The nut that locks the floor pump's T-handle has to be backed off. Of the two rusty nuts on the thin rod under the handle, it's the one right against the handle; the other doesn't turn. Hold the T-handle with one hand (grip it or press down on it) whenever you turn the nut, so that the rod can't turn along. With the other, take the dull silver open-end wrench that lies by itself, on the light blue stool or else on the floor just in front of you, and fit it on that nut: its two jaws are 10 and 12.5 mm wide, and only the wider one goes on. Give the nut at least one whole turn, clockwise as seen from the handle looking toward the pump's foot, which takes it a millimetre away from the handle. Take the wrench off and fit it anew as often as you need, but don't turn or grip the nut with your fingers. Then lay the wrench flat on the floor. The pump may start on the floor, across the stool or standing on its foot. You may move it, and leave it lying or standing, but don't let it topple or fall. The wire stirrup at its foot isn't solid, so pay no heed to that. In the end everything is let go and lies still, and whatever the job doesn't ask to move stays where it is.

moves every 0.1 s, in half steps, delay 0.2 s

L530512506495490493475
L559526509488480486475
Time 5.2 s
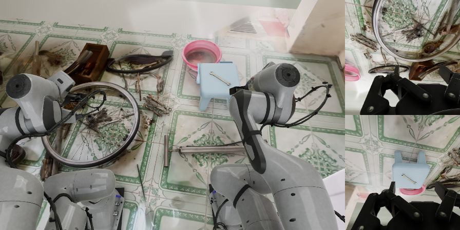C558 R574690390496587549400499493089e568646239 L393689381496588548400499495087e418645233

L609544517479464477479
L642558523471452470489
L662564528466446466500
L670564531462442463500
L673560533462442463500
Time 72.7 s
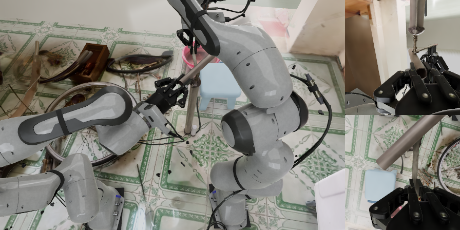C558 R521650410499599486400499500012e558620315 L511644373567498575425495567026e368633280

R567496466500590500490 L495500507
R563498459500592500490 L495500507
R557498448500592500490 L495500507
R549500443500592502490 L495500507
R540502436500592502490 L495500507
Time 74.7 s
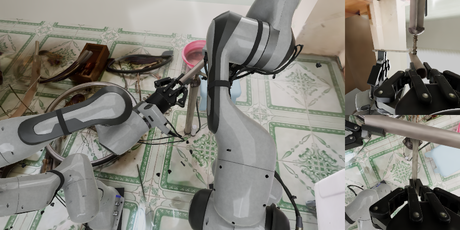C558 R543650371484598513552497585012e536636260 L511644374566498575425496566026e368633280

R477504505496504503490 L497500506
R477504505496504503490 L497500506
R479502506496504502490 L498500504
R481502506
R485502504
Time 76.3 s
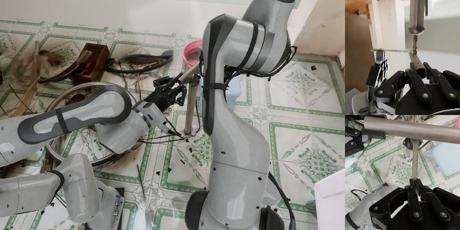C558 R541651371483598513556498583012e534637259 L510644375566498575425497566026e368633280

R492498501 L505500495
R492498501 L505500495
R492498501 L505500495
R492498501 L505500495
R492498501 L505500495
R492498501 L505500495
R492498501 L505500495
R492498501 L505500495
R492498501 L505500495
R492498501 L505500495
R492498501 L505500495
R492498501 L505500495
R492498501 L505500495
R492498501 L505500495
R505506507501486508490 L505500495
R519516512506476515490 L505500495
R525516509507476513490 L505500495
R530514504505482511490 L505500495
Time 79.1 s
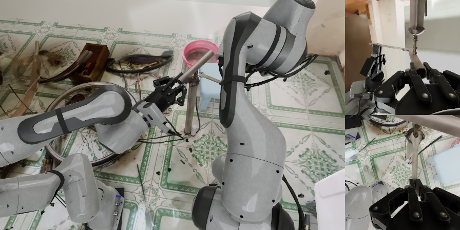C558 R549654375474596510528498596012e541632265 L510644375566498575425497566026e368633280

R514484647499388494490 L505500495
R498482647499386492490 L505500495
R477480636499386490490 L505500495
R461478624499384488490 L505500495
R445476608499384488490 L505500495
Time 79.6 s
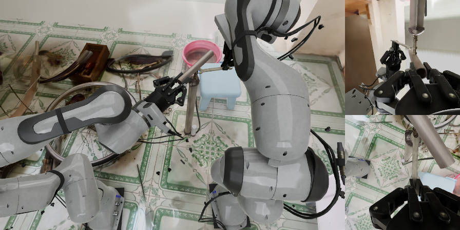C558 R546654399474596494460495591012e556621289 L510644375566498575425497566026e368633280

R434476597501384488490 L505500495
R424476581501386488490 L505500495
R413478568501386490490 L505500495
R407480551501386490490 L505500495
R405480537501386490490 L505500495
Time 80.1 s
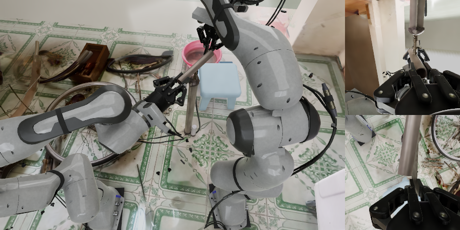C558 R528653413488597481409496540012e560621316 L510644375566498575425497566026e368633280

R403482519503388490490 L505500495
R403484506505388491490 L505500495
R411484485505388491490 L505500495
R417482468505388491490 L505500495
R432482447505388491490 L505500495
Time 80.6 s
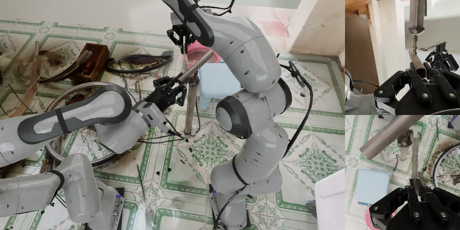C558 R503653411507598481408499461012e554625330 L510644375566498575425497566026e368633280

R443482435507388491490 L505500495
R467484438507406491490 L505500495
R490488446509422489490 L505500495
R511492473511452489490 L505500495
R522496499513472492490 L505500495
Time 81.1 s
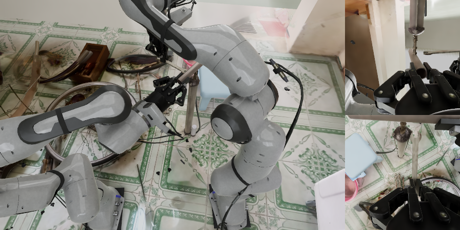C558 R489651398516598487445498417012e550625328 L510644375566498575425497566026e368633280

R526498515513486492490 L505500495
R525500523511494493490 L505500495
R525498525511496493490 L505500495
R525496525511498493490 L505500495
R520496519509498495490 L505500495
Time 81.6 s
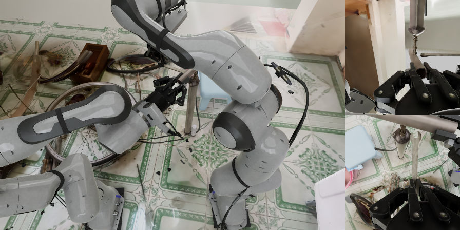C558 R490651396519598491454500411012e550623322 L510644375566498575425497566026e368633280

R513496510506498497490 L505500495
R508496503 L505500495
R504498500 L505500495
R500500498 L505500495
L505500495
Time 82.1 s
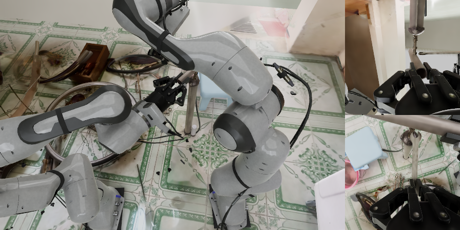C558 R492650398521598494455504411012e550623321 L510644375566498575425497566026e368633280

L505500495
L505500495
L505500495
L505500495
L505500495
L505500495
L505500495
L505500495
L505500495
L505500495
L505500495
L505500495
L505500495
R504494500502500504490 L505500495
R510488501503500508490 L505500495
R514488498503500508490 L505500495
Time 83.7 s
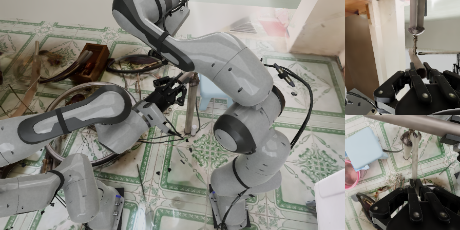C558 R492650398521598495456505411012e551623320 L510644375566498575425497566026e368633280

R517490490501502506490 L505500495
R516496482500498504490 L505500495
R515500478500494502490 L505500495
R518504486500502502490 L505500495
R523504495500512502490 L505500495
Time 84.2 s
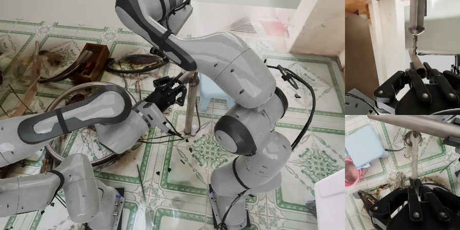C558 R494648399519598496457505410012e551622319 L510644375566498575425497566026e368633280

R519504490498506502490 L505500495
R518504484498498502490 L505500495
R520504484498500500490 L505500495
R524502487500502500490 L505500495
R524502489 L505500495
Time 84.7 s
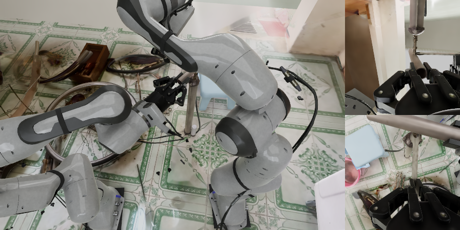C558 R494649398518598496456504410012e552622317 L510644375566498575425497566026e368633280

R523502491 L504500497
R523502491 L504500497
R523504491 L504500497
R521504490 L504500497
R521504490 L504500497
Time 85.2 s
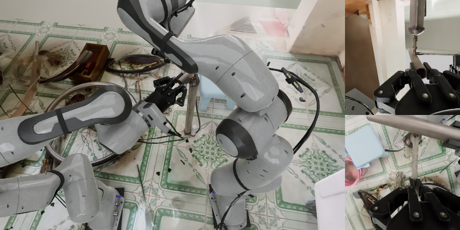C558 R495649398517598497456505410012e552621316 L510644375566498575425497566026e368633280

R521502492
R519500494
R514500498
R512502499 L498500504
R510502499 L497500506
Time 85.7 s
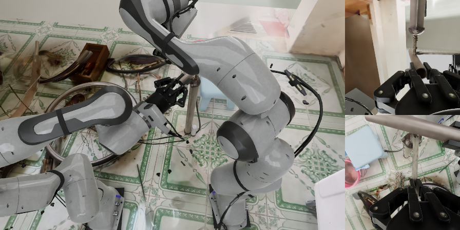C558 R496649397517599496455504411012e553621314 L511644374566498575425496566026e369633280

R510502501 L495500505
R510500501 L495500505
R510500501 L495500505
R510500501 L495500505
R506500501 L497500506
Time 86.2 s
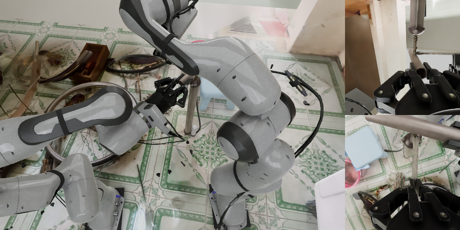C558 R497649397517598496455505411012e553621313 L511644374566498575425496566026e368633280

hold
hold
hold
hold
hold
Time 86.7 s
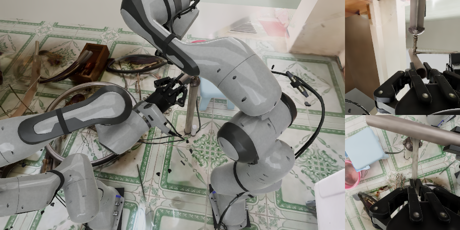C558 R498649397518598496455504411012e553621314 L511644374566498575425497566026e368633280

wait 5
R507498511498514500490
R515498524498528500490
R529498540498554500490
R544500554496576502490
R556500555494590501490
R564500554494594503490
R571500545493596505490
R574500535493596505490
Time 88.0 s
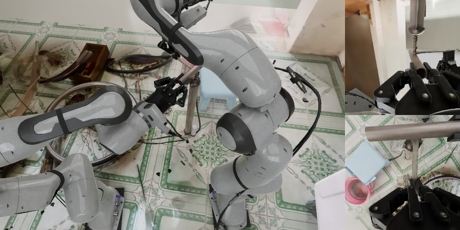C558 R506649406513599489419504442012e554622320 L511644374566498575425496566026e368633280

R578500523493596505490
R579502516495594505490
R578500503495594505490
R579500493497596506490
R579500479499598506490
